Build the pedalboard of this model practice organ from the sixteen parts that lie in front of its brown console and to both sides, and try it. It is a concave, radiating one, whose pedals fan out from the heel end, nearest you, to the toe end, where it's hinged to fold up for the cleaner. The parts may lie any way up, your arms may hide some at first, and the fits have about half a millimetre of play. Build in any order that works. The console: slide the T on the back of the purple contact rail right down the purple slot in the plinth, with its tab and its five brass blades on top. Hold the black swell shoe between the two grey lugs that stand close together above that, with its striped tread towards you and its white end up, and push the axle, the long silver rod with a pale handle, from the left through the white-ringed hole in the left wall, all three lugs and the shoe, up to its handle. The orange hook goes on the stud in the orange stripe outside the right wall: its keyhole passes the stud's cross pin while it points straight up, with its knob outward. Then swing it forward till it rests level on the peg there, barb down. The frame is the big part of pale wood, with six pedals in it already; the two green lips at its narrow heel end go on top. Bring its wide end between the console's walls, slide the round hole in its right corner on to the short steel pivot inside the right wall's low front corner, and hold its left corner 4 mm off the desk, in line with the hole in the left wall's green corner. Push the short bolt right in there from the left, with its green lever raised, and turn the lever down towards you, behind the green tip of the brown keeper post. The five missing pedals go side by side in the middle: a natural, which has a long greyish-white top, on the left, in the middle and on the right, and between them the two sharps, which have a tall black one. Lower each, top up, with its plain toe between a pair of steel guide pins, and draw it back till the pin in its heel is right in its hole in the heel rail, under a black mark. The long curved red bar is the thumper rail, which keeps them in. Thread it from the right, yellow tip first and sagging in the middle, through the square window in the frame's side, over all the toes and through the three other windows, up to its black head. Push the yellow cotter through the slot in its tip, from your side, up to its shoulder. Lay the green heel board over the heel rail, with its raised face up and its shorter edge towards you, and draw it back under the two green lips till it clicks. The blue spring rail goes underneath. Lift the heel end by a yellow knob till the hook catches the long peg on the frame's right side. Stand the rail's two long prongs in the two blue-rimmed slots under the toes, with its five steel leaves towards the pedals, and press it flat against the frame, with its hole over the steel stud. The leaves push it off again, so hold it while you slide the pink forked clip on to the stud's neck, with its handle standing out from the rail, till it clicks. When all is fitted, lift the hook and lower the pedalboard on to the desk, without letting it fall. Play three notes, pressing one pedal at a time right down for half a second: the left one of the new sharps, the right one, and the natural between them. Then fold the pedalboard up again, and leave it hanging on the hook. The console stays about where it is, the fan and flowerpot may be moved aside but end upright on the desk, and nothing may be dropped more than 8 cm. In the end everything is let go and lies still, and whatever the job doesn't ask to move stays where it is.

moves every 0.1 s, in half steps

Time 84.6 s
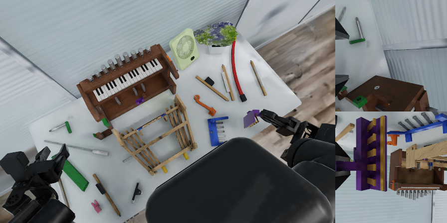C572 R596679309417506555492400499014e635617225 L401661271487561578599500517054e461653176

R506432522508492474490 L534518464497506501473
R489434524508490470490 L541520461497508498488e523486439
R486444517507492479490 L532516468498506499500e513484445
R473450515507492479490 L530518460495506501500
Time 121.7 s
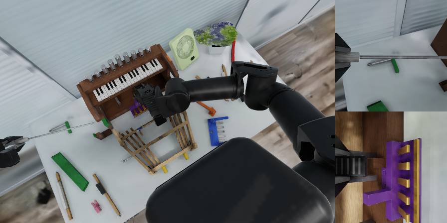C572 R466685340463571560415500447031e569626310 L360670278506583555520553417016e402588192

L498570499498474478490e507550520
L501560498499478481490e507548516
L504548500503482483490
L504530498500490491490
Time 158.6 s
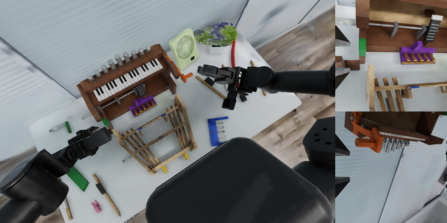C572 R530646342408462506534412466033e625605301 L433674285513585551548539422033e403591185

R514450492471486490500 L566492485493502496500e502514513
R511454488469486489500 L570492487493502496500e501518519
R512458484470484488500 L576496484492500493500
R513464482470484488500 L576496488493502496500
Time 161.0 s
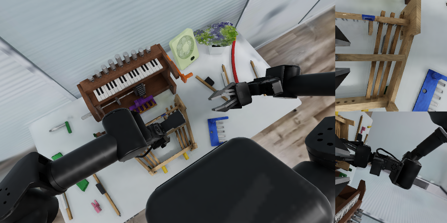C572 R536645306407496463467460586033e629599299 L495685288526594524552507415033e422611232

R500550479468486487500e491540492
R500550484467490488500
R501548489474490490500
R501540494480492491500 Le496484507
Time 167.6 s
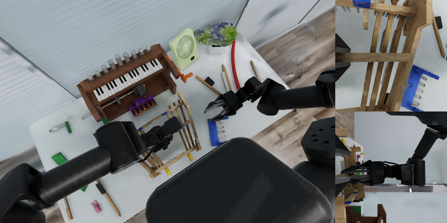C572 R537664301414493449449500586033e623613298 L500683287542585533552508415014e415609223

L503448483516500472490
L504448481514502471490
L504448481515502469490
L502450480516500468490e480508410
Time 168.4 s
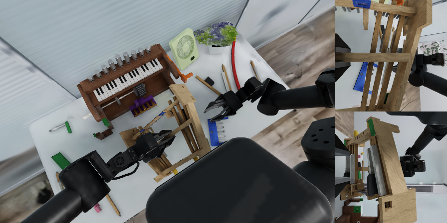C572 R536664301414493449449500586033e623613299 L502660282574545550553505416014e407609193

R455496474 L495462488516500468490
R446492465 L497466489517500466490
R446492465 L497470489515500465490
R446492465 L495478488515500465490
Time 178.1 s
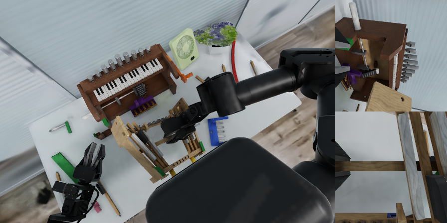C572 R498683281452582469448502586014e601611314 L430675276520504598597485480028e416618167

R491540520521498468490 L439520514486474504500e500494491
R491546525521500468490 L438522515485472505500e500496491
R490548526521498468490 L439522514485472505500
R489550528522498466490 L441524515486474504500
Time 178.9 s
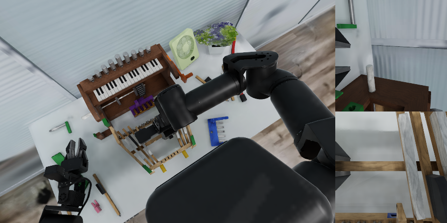C572 R494701290490599491447502585014e566617316 L403687281479527594597492524028e415617169

R503530511506502494490 L444520526489476503500
R507518508e490488506 L467510518495486501500
R506508506e490480510 L472508516496488502500
R505502512 L466518515492484502500
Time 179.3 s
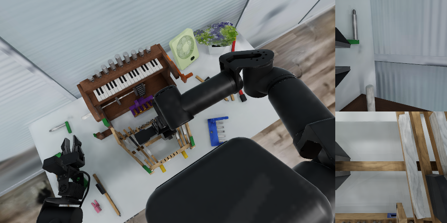C572 R494704290491599492448502585014e563616316 L396690284469531590594496534028e415619171

R503504511 L465516517492486502500
R504504509 L480504514497492501500
R504502509 L484506512499494502500
R504502509e493484508 L484512512497494501500
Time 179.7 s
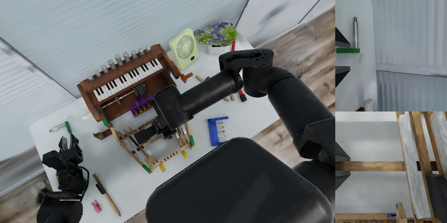C572 R494704290491599492448502585014e563615316 L391693286461535585591498542028e416621175

R504504509e492480509 L486510513
R505502512 L489506512500496500500
R505502512 L490506510
R504504509 L491506508499496502500
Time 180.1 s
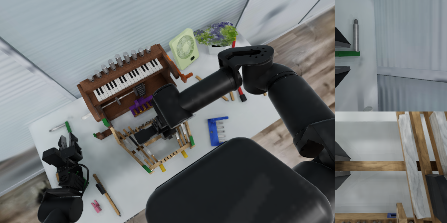C572 R494704290491599492448502585014e562613317 L388695288459536584590499544028e416623177

R505504507 L489506507
R505502507e493484508 L492506509498496499500
R505502507e491480508 L493502508
R504502514 L496498507e505508499
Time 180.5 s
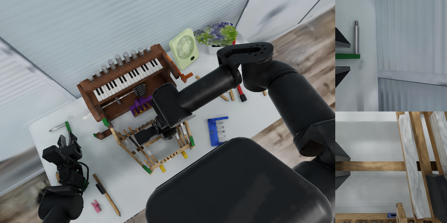C572 R494704290491599492448502585014e561611318 L387696289457537583589500546028e417624178

R505504512 L498498503e506508497
R504504509
R504502509 L504504500
R505502507
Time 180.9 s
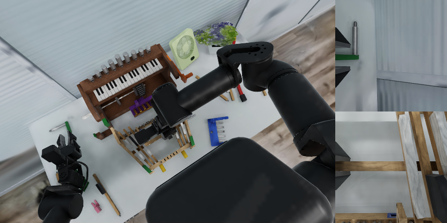C572 R494704290491599492448502585014e561611318 L386696289457537582588500547028e417624178

R504504509
R504504509
R505502507
R505502507
R504504509
R504502509
R504502509
R504504509
R503502506501500498518
R502502504501500498518
R503502506503500499514
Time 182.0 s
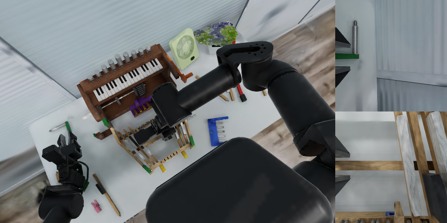C572 R493703290490599492447502585028e560610318 L387696290457537583589499546028e417625178

R508506507
R509506508
R509506508
R509506508
R509506508
R509506508
R509506508
R509506505
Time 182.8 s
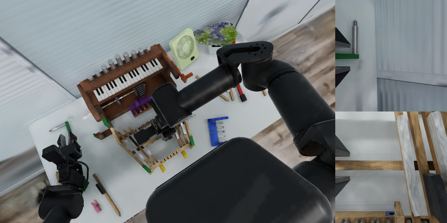C572 R493703290490599492447501585030e561610318 L387696290457537583589499546028e417625178

R505504503
R503504502
R503502502
R503502502
R503502502
R503502502
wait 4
R491500495492502514500
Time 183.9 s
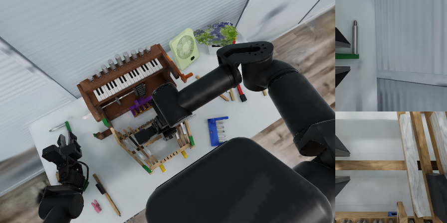C572 R493703290489599492448501585030e562611319 L387696290457537583589499546028e417625178

R484500488484502528500
R491500488482500527500
R494500487485500522500
R493500489489500519500
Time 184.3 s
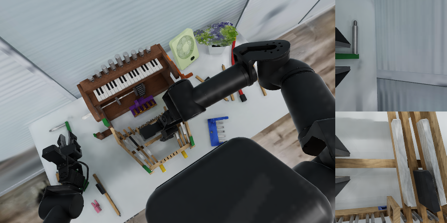C572 R490703289471594482448500585030e573611320 L387696290457537583589499546028e417625178

R493500489487500518500
R491498488485500522500
R492500491488502521500
R501502494492502509500
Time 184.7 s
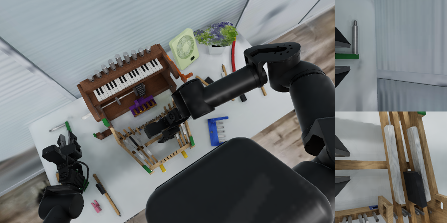C572 R488703287458587474448500586030e581612319 L387696290457537583589499546028e417625178

R502502497
hold
hold
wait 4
R500500500500500500469
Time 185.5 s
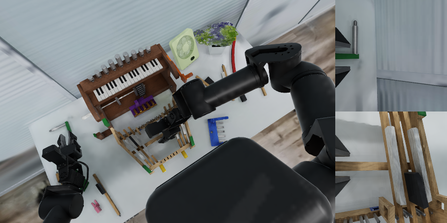C572 R488703287458587474448501586024e582612319 L387696290457537583589499546028e417625178

R500498500500500500469
R500498500500500500482
R500500500500500500486
R500500500500500500486
R500498500500500500486
R500488500
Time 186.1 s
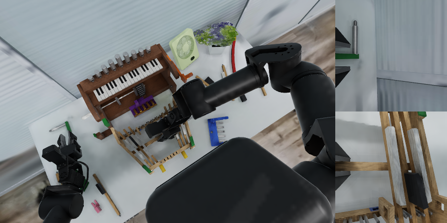C572 R488703286458587474448501586014e582612319 L387696290457537583589499546028e417625178

R500478500
R492482514
R485488526
R484494528
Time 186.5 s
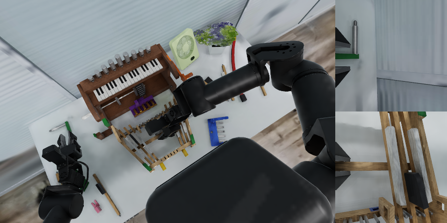C572 R489702289459587473448502586014e582611319 L387696290457537583589499546028e417625178

R485494522
R487494515
R487494515
R485492514
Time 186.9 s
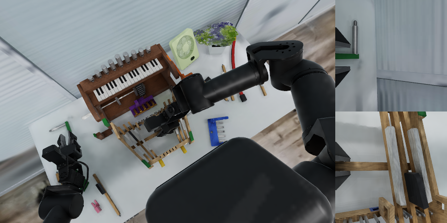C572 R487702292459587473449502586014e581611319 L387696290457537583589499546028e417625178

R485492514
R486492513
R488492509
R491492504
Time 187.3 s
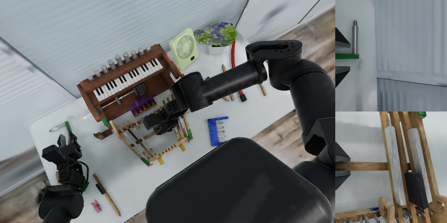C572 R486703294459587473449502586014e580611319 L387696290457537583589499546028e417625178

R492490502
R492490502
R492492502
R492492502
R492492502
R492492502
R493492501
R493492501
R496494500
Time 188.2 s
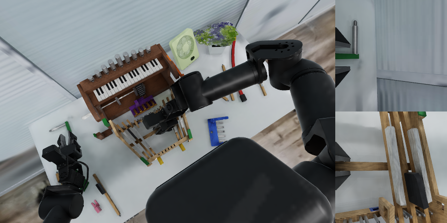C572 R486702294458587474449501586014e580610320 L387696290457537583589499546028e417625178

R496496500
R497496498
R497496498
R497496498
R497496498
R497496498
R497496501
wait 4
R499504497
R498508496
R494508494
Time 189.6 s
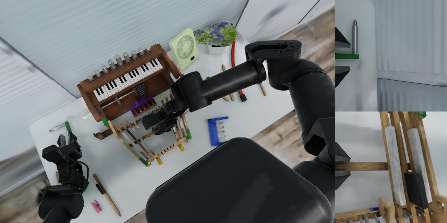C572 R485702294458587473448501586014e580611320 L387696290457537583589499546028e417625178

R493506496
R489504507
R487502518
R488500516
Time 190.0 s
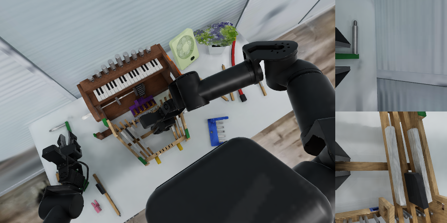C572 R483703295458587473448501586014e578611319 L387696290457537583589499546028e417625178

R491498516
R492498514
R490500517
R493500512
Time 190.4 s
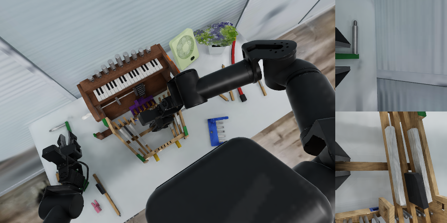C572 R482702298458587473448501586014e577611320 L387696290457537583589499546028e417625178

R497500505
hold
R504500505
R508500507
R511500509
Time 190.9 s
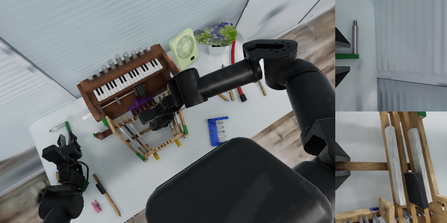C572 R482702299458587474449501586014e577610320 L387696290457537583589499546028e417625178

R513502505
R509502500
R504502500
hold
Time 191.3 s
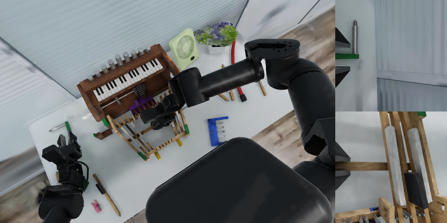C572 R483702299458587474449501586014e578610320 L387696290457537583589499546028e418625178

hold
R504502500 L494514510
R506502501 L489526519499500502500
R506500501 L489518519
L490514517
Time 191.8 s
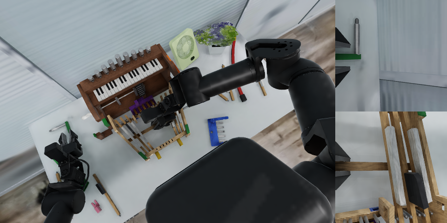C572 R483702300458587474448501586014e579610320 L385701292457537582589500546028e419628181

L491514516
L493512517
L493506512
L494502510
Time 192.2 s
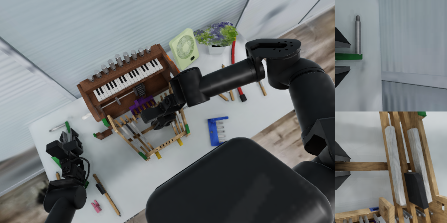C572 R484702300458587474448501586014e579610320 L384704294457537582589500546028e421630184

L494504510
L494504510
L494504510
L494504510
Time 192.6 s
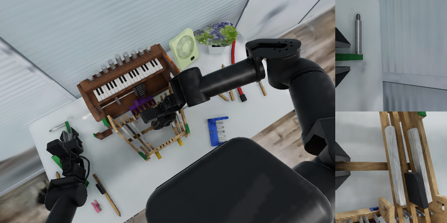C572 R484702300458587474448501586014e579610320 L383706296457537582589500546028e422632187

L495502509
L497498505
L498496503
L498496503
L499496502
L499496502
L499496502
L499496502
L499496502
L499496502
L499496502
L497498501
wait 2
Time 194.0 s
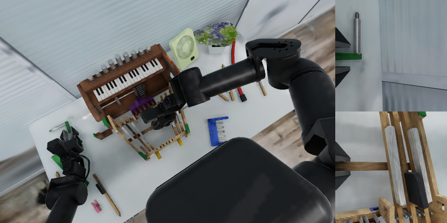C572 R484702300458587474448501586014e579610320 L383706296457537582589500546028e422632188

L497498501502500501471
L497498501502500501471
L502500501500500500483
L502500501500500500489
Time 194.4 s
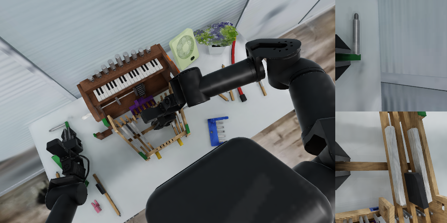C572 R484702300458587474448501586014e579610320 L382706296456536582589500547012e422632187

L502500501500500500489
L502500501500500500489
hold
R500502500499500497490 L502476501
R500504500 L502450501
L498456499493508512490
L498474499485516526490
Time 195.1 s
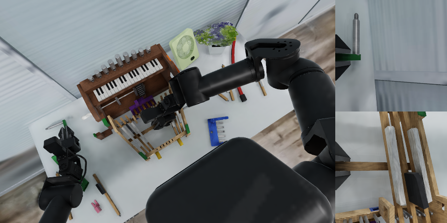C572 R484702300458587473448501586014e578610320 L383699297458537583590508543012e418627184

L502486497482518531490
L501484498483518530490
L502484497483518530490
L502480497485518531490
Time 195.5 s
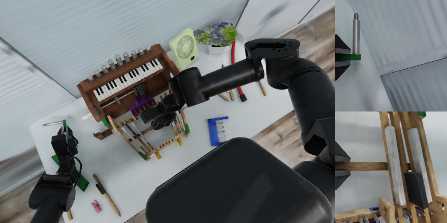C572 R484702300459587473448502586014e578610320 L384696296460538584590534527012e415622183

L504482493483518530490
L504482493483516530490
L507482492485516531490e490480485
L508482493483518530490e493482484
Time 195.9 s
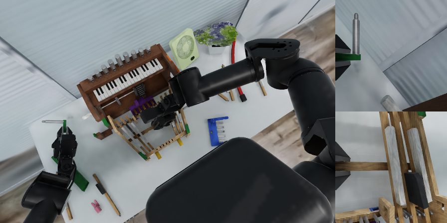C572 R484702300459587473448502586014e578610320 L386693294463540584582556510012e412617181

L510484490483516530490
L511484488483516530490
L513484489483518530490
L510482490483518530490
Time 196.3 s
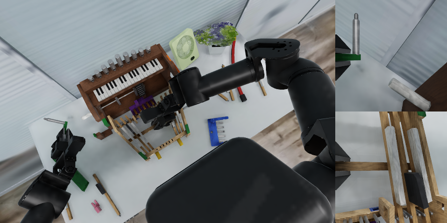C572 R484702300459587473448502586014e578610320 L388690292464542583567574492012e410613179

L513482489483518530490
L513482489483518530490
L513484489484518528490
L514484487484516528490
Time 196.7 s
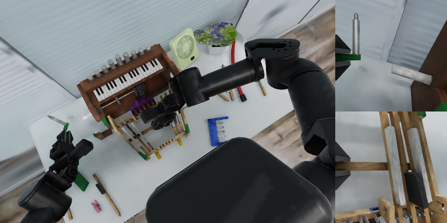C572 R484702300459587473448502586014e578610320 L391687290465545583547584474012e409608177

L514486487483516530490
L518486489483518530490
L517486487483518530490
L517488487481516529490
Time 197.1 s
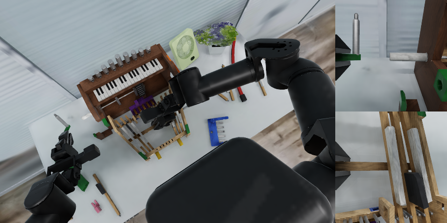C572 R484702300459587473448502586014e578610320 L394684287466547581523588458012e408606175

L517490487481516529490
L518488489483518530490
L515490486483518530490
L515490486484516528490
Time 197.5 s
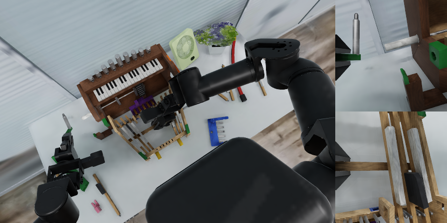C572 R484702300459587473448502586014e578610320 L397682285465550579496584446012e407604174

L515492486484516528490
L516492488483516530490
L514494487483516530490e503500490
L516494488483518530490e502500488
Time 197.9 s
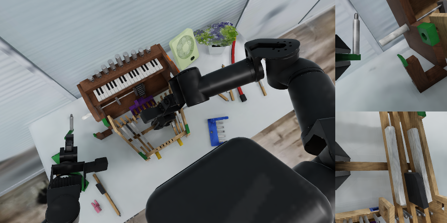C572 R484702300459587473448502586014e578610320 L401679283464551578470573439012e407603173

L515500486481516529490
L515502486481516529490
L515500490481516529490
L512498491481516529490
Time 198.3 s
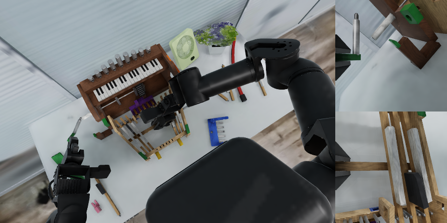C572 R484702300459587473448502586014e578610320 L403679281462553576450557435012e407602173

L513496494484518528490
L510498494484518528490
L509500496483516530490
L508500498483516530490
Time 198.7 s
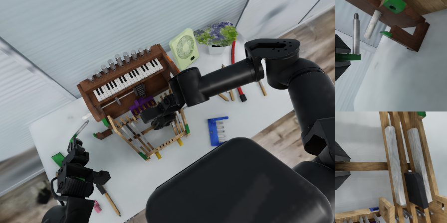C572 R484702300459587473448502586014e578610320 L406679280460554574429533437012e407601173

L510504499483518530490
L509504500483518530490
L510506503483516530490
L509506505483516530490
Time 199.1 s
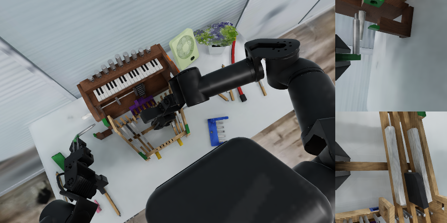C572 R484702300459587473448502586014e578610320 L409680279457554572417508445012e406601175

L514512508490510517490
L513514510497504505490
L514516508
L509516505499500502490
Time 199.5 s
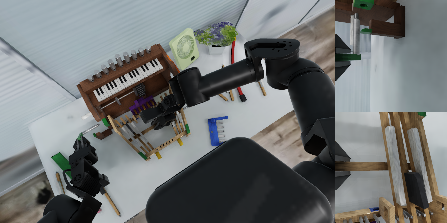C572 R484702300459587473448502586014e578610320 L411682281457554572415501448012e406602178

L509514505
L510514503
L510512503499500502490
L508512502
